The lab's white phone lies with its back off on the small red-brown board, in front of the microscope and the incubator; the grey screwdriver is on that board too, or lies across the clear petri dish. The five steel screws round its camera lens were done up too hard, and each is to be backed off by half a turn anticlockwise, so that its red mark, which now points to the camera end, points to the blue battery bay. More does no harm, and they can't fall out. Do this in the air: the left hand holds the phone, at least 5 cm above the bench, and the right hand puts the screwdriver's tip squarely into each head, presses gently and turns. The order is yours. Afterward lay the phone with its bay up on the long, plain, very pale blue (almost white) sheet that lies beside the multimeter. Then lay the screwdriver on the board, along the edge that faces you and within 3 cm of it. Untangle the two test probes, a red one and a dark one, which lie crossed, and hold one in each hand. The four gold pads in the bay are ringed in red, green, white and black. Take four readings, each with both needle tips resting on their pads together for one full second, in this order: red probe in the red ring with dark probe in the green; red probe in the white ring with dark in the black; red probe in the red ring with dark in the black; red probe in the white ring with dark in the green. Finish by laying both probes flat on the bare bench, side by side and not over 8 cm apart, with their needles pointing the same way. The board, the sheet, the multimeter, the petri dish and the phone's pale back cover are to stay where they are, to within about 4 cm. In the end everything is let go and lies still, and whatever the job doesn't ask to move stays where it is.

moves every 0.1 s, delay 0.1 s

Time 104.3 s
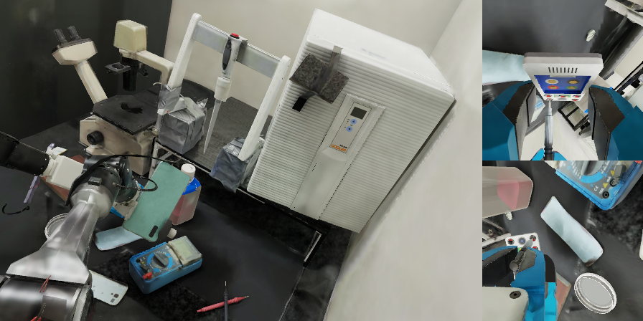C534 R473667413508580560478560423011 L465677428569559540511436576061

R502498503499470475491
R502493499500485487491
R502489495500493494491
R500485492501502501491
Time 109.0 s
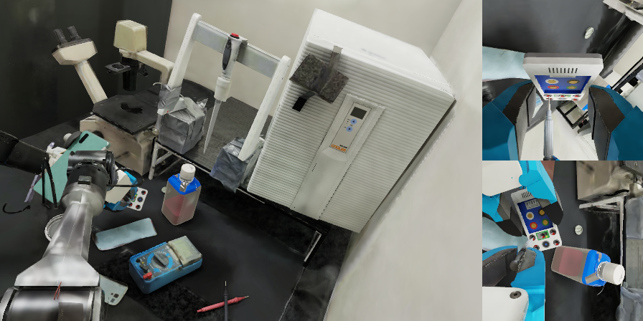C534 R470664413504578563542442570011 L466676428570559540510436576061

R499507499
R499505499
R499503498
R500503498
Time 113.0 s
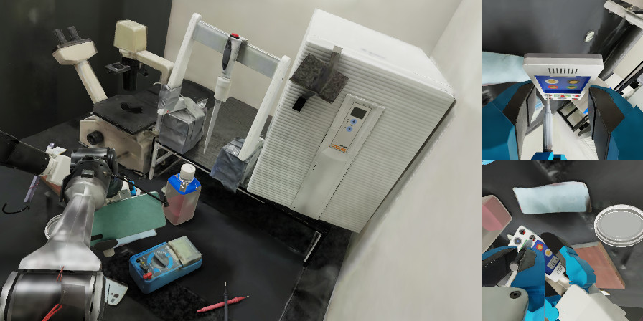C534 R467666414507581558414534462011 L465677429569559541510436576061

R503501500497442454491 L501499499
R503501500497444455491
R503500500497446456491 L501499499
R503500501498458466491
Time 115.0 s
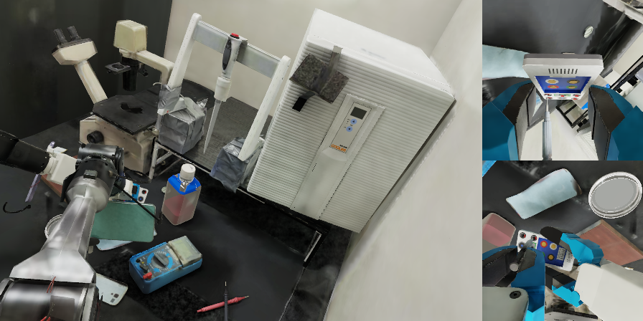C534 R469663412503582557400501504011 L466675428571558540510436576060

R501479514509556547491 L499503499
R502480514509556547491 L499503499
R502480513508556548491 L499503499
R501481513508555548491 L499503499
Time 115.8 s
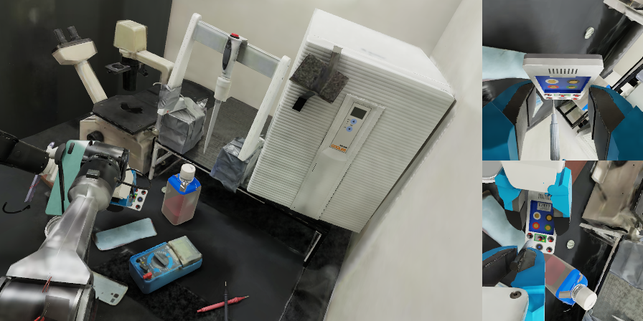C534 R470661414499579561510439579011 L466676428570559540510436576060

R502491511505521517491
R503491511504508505491
R503490510504503501491
R504488510505501499491
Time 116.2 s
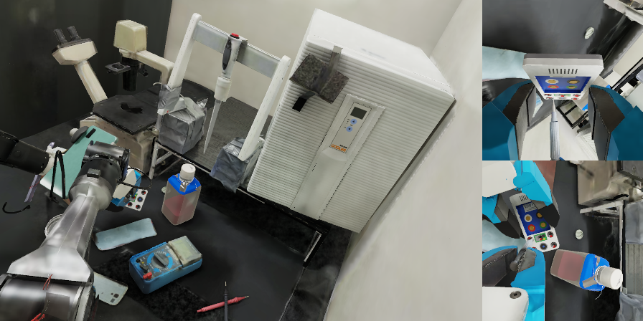C534 R470662414498579561542445572011 L466676428570559540510436576060

R503487509505500499491
R503487509505500498491
R503487509505500498491
R503488509505500499491
R502491506504500500491
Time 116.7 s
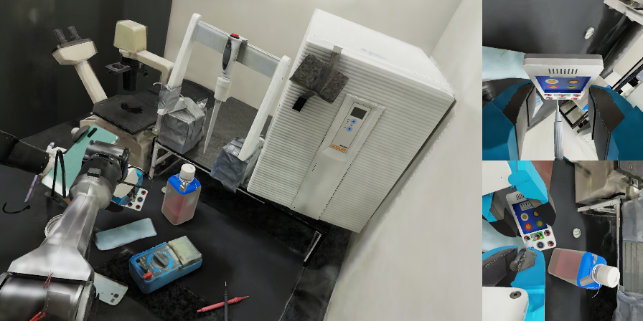C534 R471661415499578562542444571011 L466676428570559540510436576060

R500494503
R499496501
R499498500
hold
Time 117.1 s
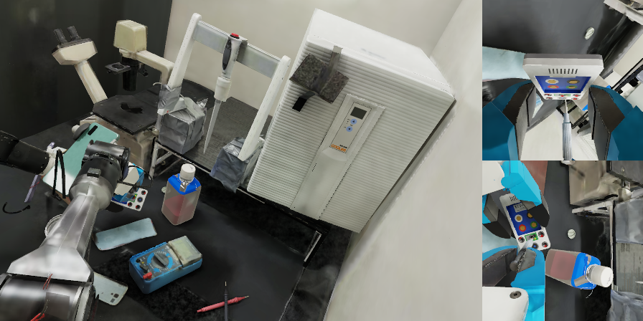C534 R471659416500577564542442570011 L466676428570559540510436576060

hold
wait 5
R500502500
R500504501499500500491
R500507500498500500491
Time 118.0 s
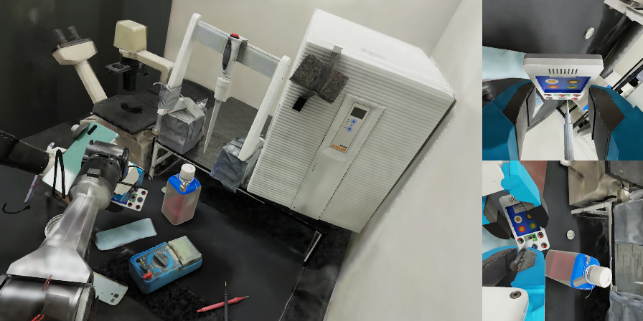C534 R471658417499576565542441569011 L466676428570559540510436576060

R500510500497500500491
R500512500496500500491
R501512500496500500491
R501509500
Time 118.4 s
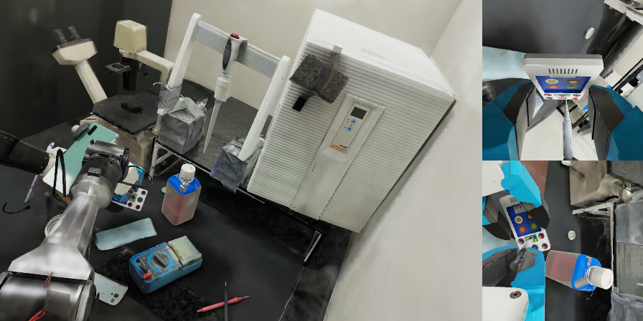C534 R471660417499577564542442570011 L466676428570559540510436576060

R501507499
R500506499
R500506499
R500506499
R500505499
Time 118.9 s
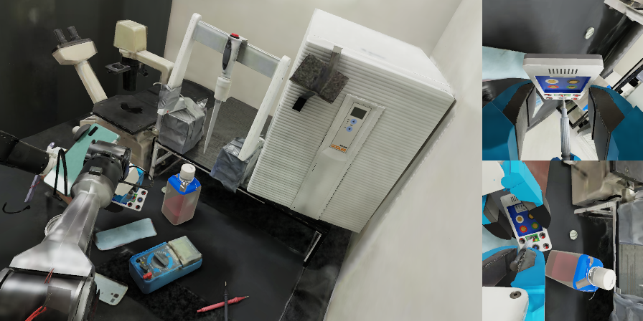C534 R471661417499578563542443571011 L466676428570559540510436576060

R500503499
R500502499
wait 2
R500502502
R500504505
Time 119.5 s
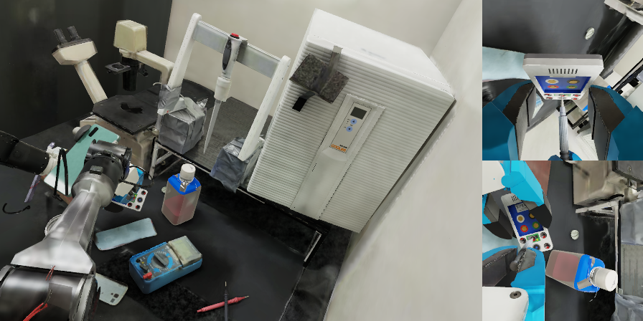C534 R471662417499578562542444571011 L466676428570559540510436576060

R500504505
R500504505
R500502503500496496491
R500501503500491492491 L501498500
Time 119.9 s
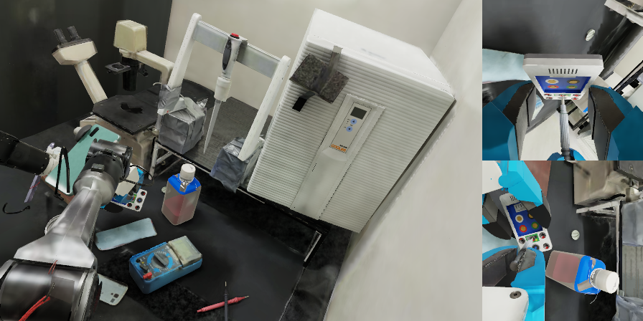C534 R471663418499579562542444572011 L466677429570559540510436576060

R500501503500478482491 L501497499
R500501502500467473491 L501497499
R500501501500455463491 L502497498
R500501501500448458491 L502497498
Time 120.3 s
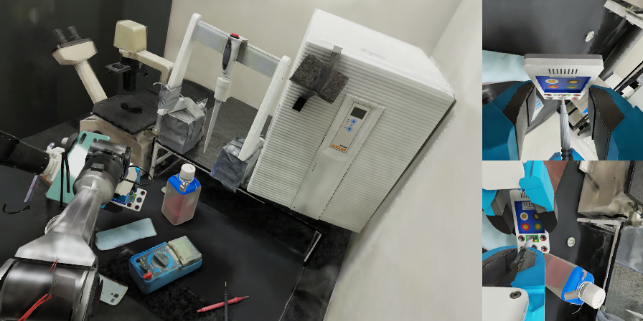C534 R470663419499579561511439579011 L465677429569559541510436576060

R499501501500444455491 L501498498
R499501501500444454491 L501498498
R500501500500444454491 L501498498
R500502500499443453491 L501498498
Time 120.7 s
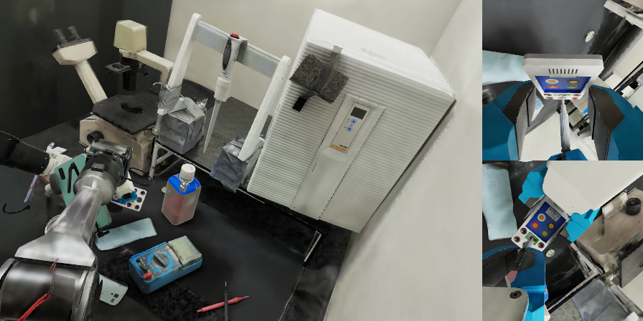C534 R470663419499580560431457558011 L465677429569559541510436576060

R500502500499442452491 L501498498
R500502499499443453491 L501498498
R501502499499443453491 L501498499
R501502499499443453491 L501499499
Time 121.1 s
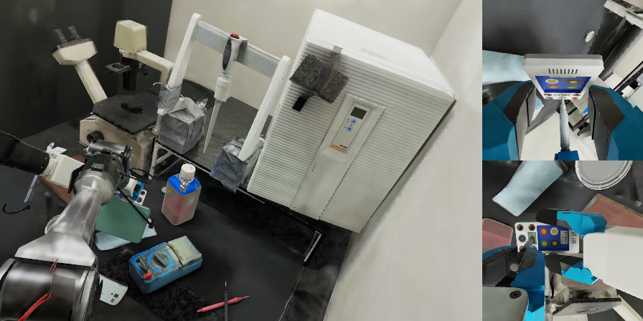C534 R469663419501581559400496507011 L465677429569559541510436576060

R502502499499443453491 L501499499
R502502499499443453491 L501499499
R502502500500443453491
R502501501500443454491 L501498500
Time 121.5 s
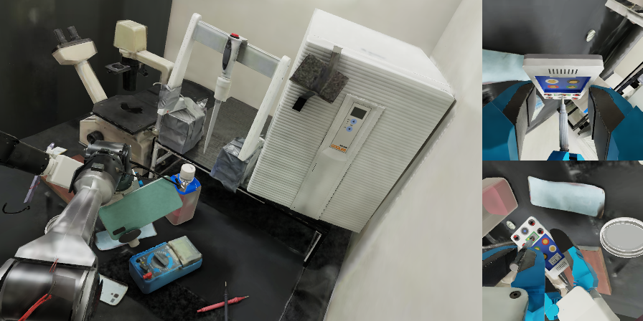C534 R469663418504581559434546441011 L465677429570559540510436576060

R502501501500445455491
R502501501500447457491
R502500502500459466491
R502500502501470475491
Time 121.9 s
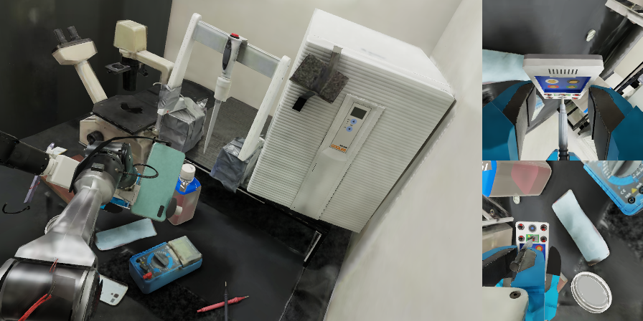C534 R470664417504580561497561421011 L465677429570559540510436576060

R501496498501484487491
R501491494501492494491
R501486492501502502491
R500484490501509507491
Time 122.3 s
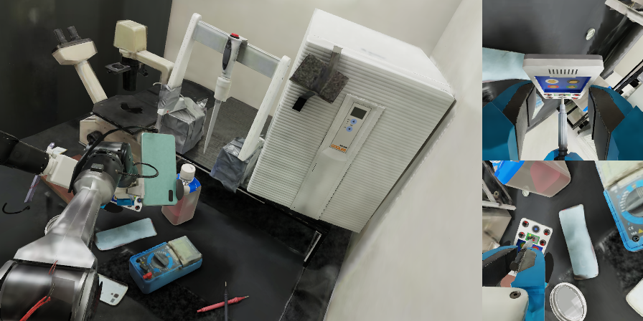C534 R470662416505579561523559423011 L466676428571558540510436576060

R499486494501527523491 L498503503
R498488499502542536491 L496506504
R497490503503552545491 L495507504
R498491504503556548491 L495507504
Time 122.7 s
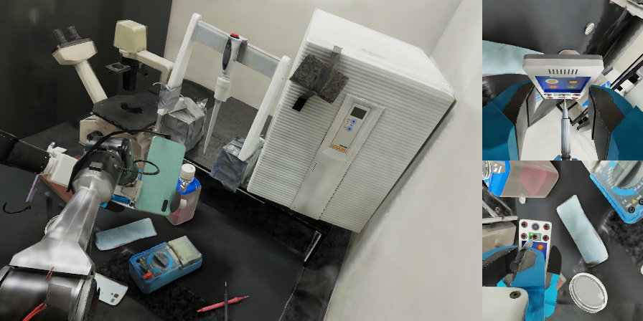C534 R470659416505579561486561422011 L467675427572558539510436576060

R499491505503557549491 L496506504
R499490506503556549491 L496506503
R500491506502556549491 L496505503
R500493505501556549491 L497505503
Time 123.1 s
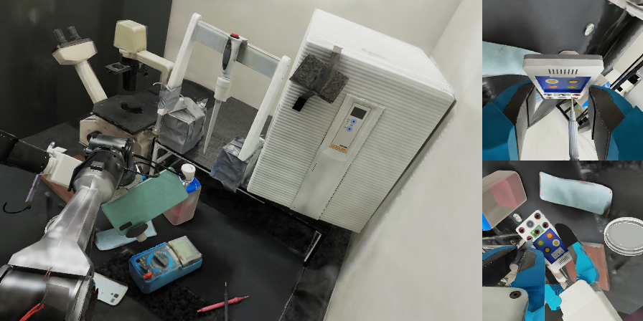C534 R470657418502579561418537456011 L467675428571558540510436576060

R500494504501556549491 L498504502
R501495504500556549491 L498504501
R501496503500555550491 L499504501
R502495504501555549491 L499503501
